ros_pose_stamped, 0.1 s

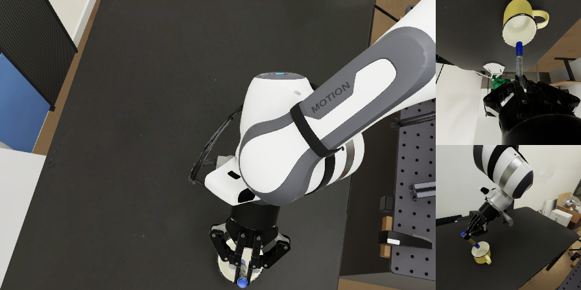R 471 363 206, -1 76 -65, -100 -1 0, 16. Camera 511 386 989, 5 -30 -95, -99 -17 0
pose: {position: {x: 0.4710, y: 0.3627, z: 0.2063}, orientation: {x: -0.643, y: 0.640, z: 0.299, w: 0.296}}
gripper: {position: 0.0162}

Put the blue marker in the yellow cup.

pose: {position: {x: 0.4720, y: 0.3543, z: 0.1661}, orientation: {x: -0.644, y: 0.642, z: 0.294, w: 0.294}}
gripper: {position: 0.0002}
